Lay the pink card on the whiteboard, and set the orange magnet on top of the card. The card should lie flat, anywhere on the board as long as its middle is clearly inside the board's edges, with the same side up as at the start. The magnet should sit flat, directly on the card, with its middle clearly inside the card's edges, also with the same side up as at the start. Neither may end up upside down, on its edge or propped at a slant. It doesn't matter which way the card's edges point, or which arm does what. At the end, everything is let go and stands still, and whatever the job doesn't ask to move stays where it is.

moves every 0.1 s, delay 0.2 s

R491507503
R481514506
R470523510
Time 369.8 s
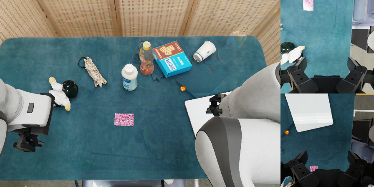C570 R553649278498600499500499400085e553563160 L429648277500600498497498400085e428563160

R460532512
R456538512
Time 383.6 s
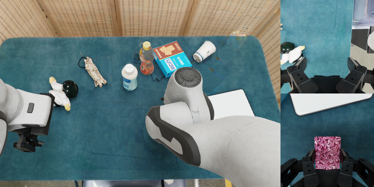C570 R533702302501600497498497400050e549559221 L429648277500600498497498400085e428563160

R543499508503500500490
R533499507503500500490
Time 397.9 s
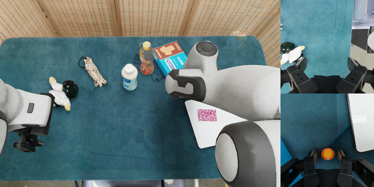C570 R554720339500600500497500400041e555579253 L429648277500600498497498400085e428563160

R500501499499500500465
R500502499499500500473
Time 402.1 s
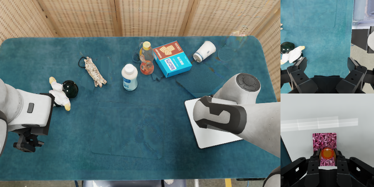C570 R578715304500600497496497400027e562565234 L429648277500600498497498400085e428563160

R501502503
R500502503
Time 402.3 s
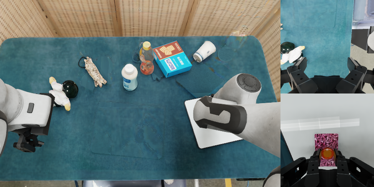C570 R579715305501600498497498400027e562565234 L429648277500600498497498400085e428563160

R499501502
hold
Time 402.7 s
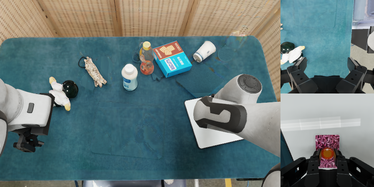C570 R579716305500600499497499400027e562566235 L429648277500600498497498400085e428563160

hold
hold
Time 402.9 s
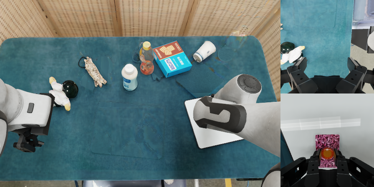C570 R579716305500600499497499400027e562566235 L429648277500600498497498400085e428563160

hold
hold
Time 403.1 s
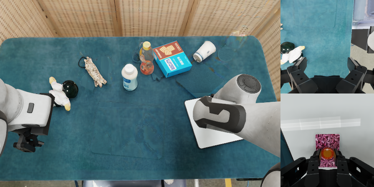C570 R579716306500600499497499400027e562566235 L429648277500600498497498400085e428563160

R501501501
R500504500
R500504500500500500529
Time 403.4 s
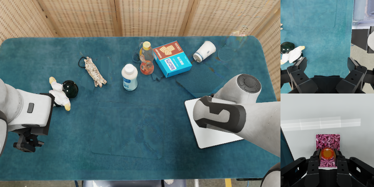C570 R579716306500600499497499400027e562566235 L429648277500600498497498400085e428563160

R500504500500500500529
R500503500500500500529
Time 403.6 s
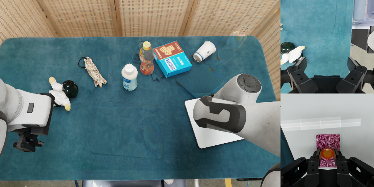C570 R579716306500600499497499400027e562566235 L429648277500600498497498400085e428563160

R500503500500500500523
R500502501500500500510
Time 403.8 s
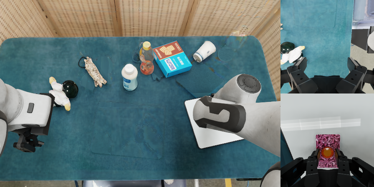C570 R579716306500600499497499400040e562566235 L429648277500600498497498400085e428563160

R500502501
hold
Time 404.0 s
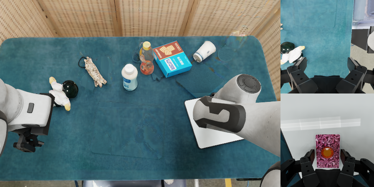C570 R579716306500600499497499400056e562566235 L429648277500600498497498400085e428563160

hold
hold
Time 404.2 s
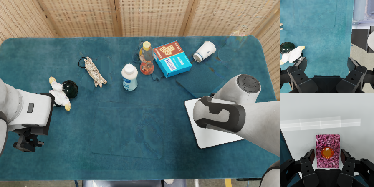C570 R579717306500600499497499400056e562566236 L429648277500600498497498400085e428563160

hold
hold
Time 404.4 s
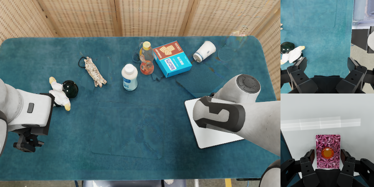C570 R579717306500600499497499400056e562566236 L429648277500600498497498400085e428563160

hold
R500487499
R500475499
R500454499500500500529
R499434497500500500529
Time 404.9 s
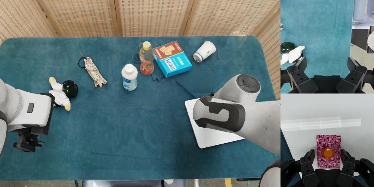C570 R579717306500600499497499400056e562566236 L429648277500600498497498400085e428563160

R498422494500500500529
R498418492500500500517
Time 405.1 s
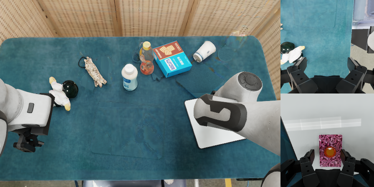C570 R579715307501600500497500400056e562566235 L429648277500600498497498400085e428563160

R497439489500500501505
R497463488
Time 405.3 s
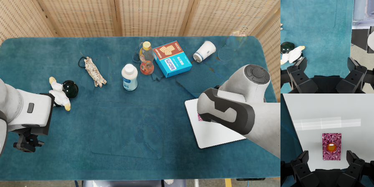C570 R580706309501600500497500400080e560562228 L429648277500600498497498400085e428563160

R497484487
R498497486
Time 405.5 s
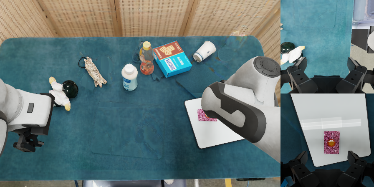C570 R580693309501600501497501400085e558559219 L429648277500600498497498400085e428563160

R498501486
R498500487
